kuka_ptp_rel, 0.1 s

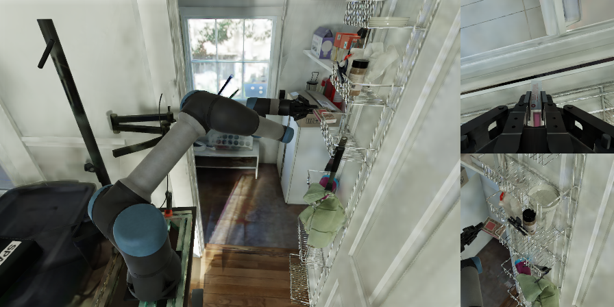R joints -132 -28 56 -209 -151 -78, 626 563 282, 97 -23 0, -5 -21 98, 12. Camera 196 -374 659, 5 84 -54, 100 -6 0

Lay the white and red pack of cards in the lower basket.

PTP_REL {A1 -0.07, A2 1.03, A3 -1.59, A4 1.08, A5 -0.89, A6 -2.41}
GRIP(0.3)
